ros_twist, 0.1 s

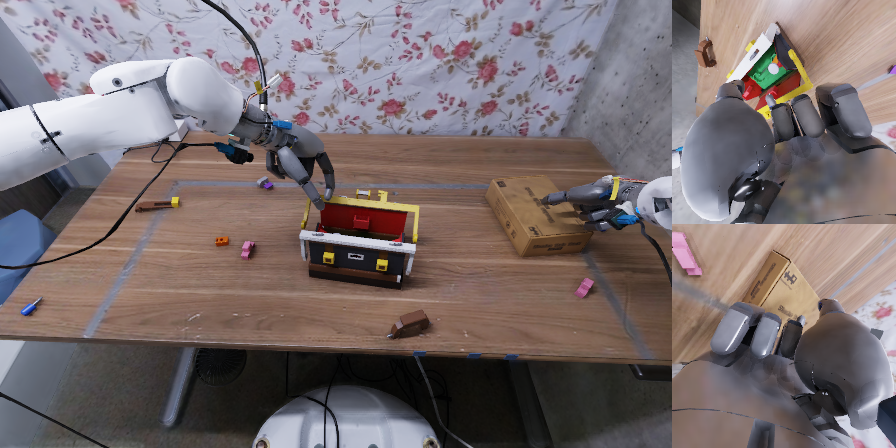R 560 -414 131, 41 57 -72, -37 82 43, 30, tips -41 -141 235, -39 -180 236, -13 -138 139, 5 -143 129, 24 -149 124. L 498 55 194, -44 -26 -86, 90 -19 -40, 39, tips -59 143 226, -57 191 226, -25 148 130, -6 153 123, 13 163 111. Camera 39 18 617, 69 2 -73, 1 -100 -1

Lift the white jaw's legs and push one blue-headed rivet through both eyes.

right_twist: {linear: {x: 0.024, y: -0.121, z: -0.015}, angular: {x: -0.31, y: 0.04, z: -0.05}}
right_gripper: {position: 0.032}
right_thumb: {thumb_x: 0.000, thumb_y: 0.000, thumb_z: 0.000}
right_index: {index_x: 0.000, index_y: 0.000, index_z: 0.000}
right_middle: {middle_x: 0.000, middle_y: 0.000, middle_z: 0.000}
right_ring: {ring_x: 0.000, ring_y: 0.000, ring_z: 0.000}
right_little: {little_x: 0.000, little_y: 0.000, little_z: 0.000}
left_twist: {linear: {x: -0.055, y: -0.103, z: -0.054}, angular: {x: -0.07, y: -0.29, z: -0.05}}
left_gripper: {position: 0.042}
left_thumb: {thumb_x: 0.000, thumb_y: 0.000, thumb_z: 0.000}
left_index: {index_x: 0.000, index_y: 0.000, index_z: 0.000}
left_middle: {middle_x: 0.000, middle_y: 0.000, middle_z: 0.000}
left_ring: {ring_x: 0.000, ring_y: 0.000, ring_z: 0.000}
left_little: {little_x: 0.000, little_y: 0.000, little_z: 0.000}
